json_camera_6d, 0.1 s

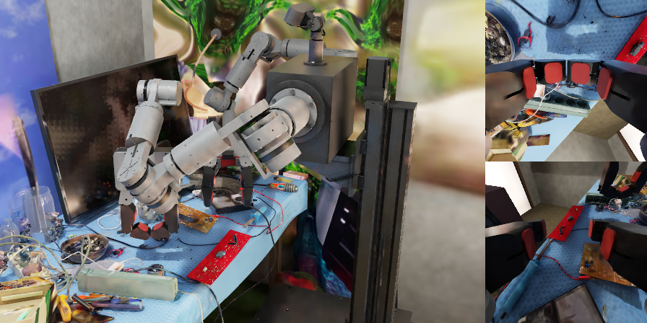R -50 126 1874, 0 74 -67, -100 0 0, 106. L -266 236 1669, 0 94 34, 100 1 -3, 0. Camera 866, 0 -94 -34
{"right": {"position": [-0.050, 0.126, 1.874], "rotation": [-0.002, -0.671, -0.741, -1.000, 0.000, 0.003], "gripper": 0.106}, "left": {"position": [-0.266, 0.236, 1.669], "rotation": [0.033, -0.338, 0.941, 0.999, 0.015, -0.030], "gripper": 0.000}}

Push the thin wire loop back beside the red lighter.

{"right": {"position": [-0.050, 0.126, 1.874], "rotation": [-0.002, -0.671, -0.741, -1.000, 0.000, 0.003], "gripper": 0.106}, "left": {"position": [-0.263, 0.238, 1.671], "rotation": [0.026, -0.338, 0.941, 1.000, 0.012, -0.023], "gripper": 0.000}}
